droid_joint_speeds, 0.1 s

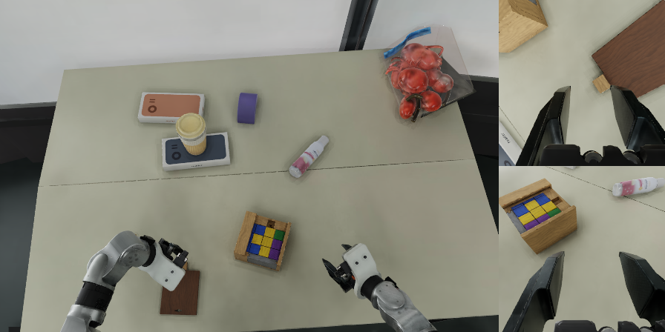R joints 6 -106 19 -27 86 -4 9, 280 -173 123, 68 53 -51, 61 -80 -1, 50. L joints -41 73 -34 8 -5 -32 -75, 265 175 80, 7 -45 -89, -75 56 -34, 36. Camera 48 -8 1058, 43 3 -90, 3 -100 -2

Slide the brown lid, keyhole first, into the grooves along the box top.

[0.00, 0.01, 0.00, 0.00, 0.00, 0.00, 0.00, 0.38, -0.31, -0.22, -0.16, 0.26, 0.32, -0.56, -0.26, 0.55]
